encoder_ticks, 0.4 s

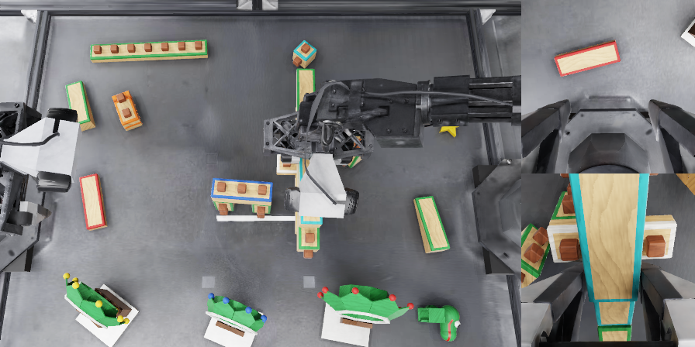R joints -10 10 14 -6 64 -96, 83 -78 110, 7 2 -100, 2 100 2, 31. L joints -1 -39 40 0 81 0, -1 276 213, -1 -13 -99, -100 0 1, 56. Camera -156 -1 806, 29 0 -96, 0 -100 0
1934,2167,2205,1983,2774,952,31,2041,1605,2506,2047,2965,2050,56

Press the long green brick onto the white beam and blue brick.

1921,2170,2224,2009,2758,932,0,2041,1605,2506,2047,2965,2050,57
